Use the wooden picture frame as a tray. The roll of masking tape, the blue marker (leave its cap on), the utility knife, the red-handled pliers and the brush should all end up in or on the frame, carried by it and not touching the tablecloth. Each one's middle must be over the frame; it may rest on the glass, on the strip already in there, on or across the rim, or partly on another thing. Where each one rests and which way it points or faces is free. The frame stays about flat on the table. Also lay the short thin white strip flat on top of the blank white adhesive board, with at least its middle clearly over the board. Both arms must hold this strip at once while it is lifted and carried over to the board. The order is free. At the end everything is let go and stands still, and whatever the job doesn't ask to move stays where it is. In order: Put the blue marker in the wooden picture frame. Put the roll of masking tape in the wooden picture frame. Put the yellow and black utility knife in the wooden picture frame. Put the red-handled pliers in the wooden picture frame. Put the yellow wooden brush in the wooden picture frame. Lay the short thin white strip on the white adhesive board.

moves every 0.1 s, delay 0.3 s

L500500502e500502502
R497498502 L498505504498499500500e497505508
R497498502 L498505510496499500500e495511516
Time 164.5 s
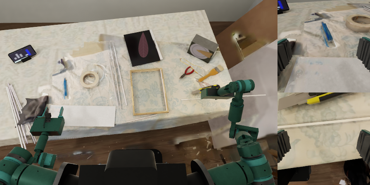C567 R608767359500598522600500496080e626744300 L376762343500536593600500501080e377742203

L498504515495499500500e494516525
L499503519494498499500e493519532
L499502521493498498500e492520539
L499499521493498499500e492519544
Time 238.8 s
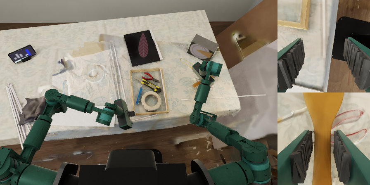C567 R607776393531593518552499415025e574731316 L487773327526596506524500403047e399702335

R490499507500493501490e501498502
R480498514499486502490e502497503
R470496519499479502490e503496505
R461494522500473502490e503496505
R453494522500468501490e503495505
R448494521500465501490e504494506
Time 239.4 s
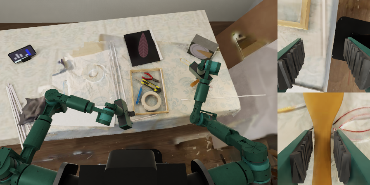C567 R599775398525594522568499427025e575730317 L487773327526596506524500403047e399702335

R444494518500462501490e505493508
R443494514500461501490e506492508
R442494509500460500490e505492508
R444494504501461500490e506492508
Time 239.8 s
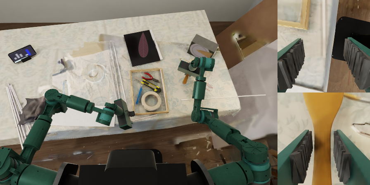C567 R577773406508595531596501471025e576728319 L487773327526596506524500403047e399702335

R447496499501462500490e506493507
R453497495501464500490e506493507
R459497493502468501490e505493506
R464498492502471501490e505494505
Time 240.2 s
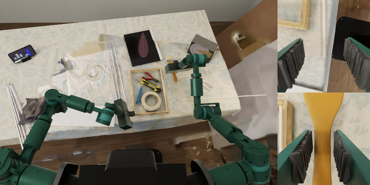C567 R553771408490595530595501530025e579725322 L487773327526596506524500403047e399702335

R471500491501476500490e505494506
R478500492501481500490e504494505
R484499494501486500490e503496503
R491499496501492500490e501498502
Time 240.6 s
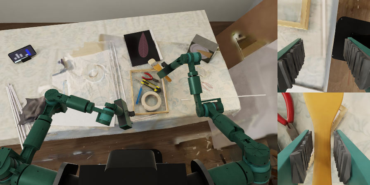C567 R538771404477594525574501567025e581722325 L487773327526596506524500403047e399702335

R497500499500497501490e500500500
hold
hold
hold
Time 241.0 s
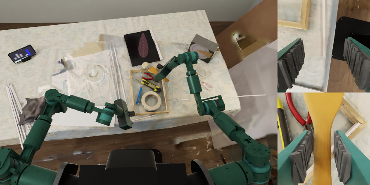C567 R533771402473594522564500577025e581721326 L487773327526596506524500403047e399702335

hold
R500503500
R500506500
R500507499500499500490
R500505499
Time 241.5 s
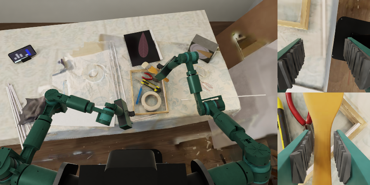C567 R533771403473594522564501577025e581721326 L487773327526596506524500403047e399702335

R500504500
R500505500
R500505500
R500504500
